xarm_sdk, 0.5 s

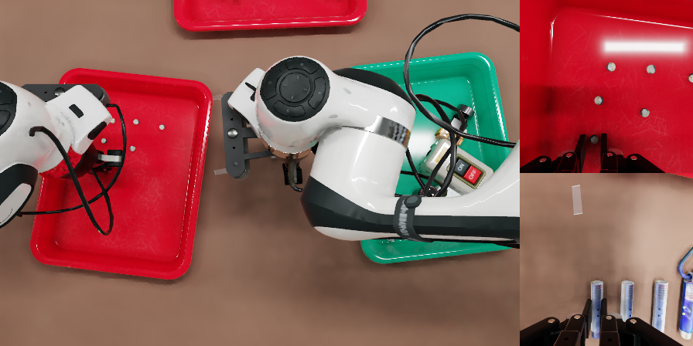R 461 -53 16, 0 -1 -100, 100 6 0, 13. L 441 270 17, -1 0 -100, -1 -100 0, 20. Camera 307 -18 865, 14 2 -99, -2 -100 -2
right.set_servo_cartesian([460.7, -52.8, 16.0, -179.8, 0.4, 93.7])
right.set_gripper_position(120)
left.set_servo_cartesian([440.7, 270.4, 16.7, 179.9, 0.3, -0.7])
left.set_gripper_position(191)

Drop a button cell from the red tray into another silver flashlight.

right.set_servo_cartesian([462.2, -52.0, 15.0, -179.8, 0.3, 93.3])
right.set_gripper_position(0)
left.set_servo_cartesian([442.6, 269.5, 16.7, 179.9, 0.3, -0.6])
left.set_gripper_position(187)
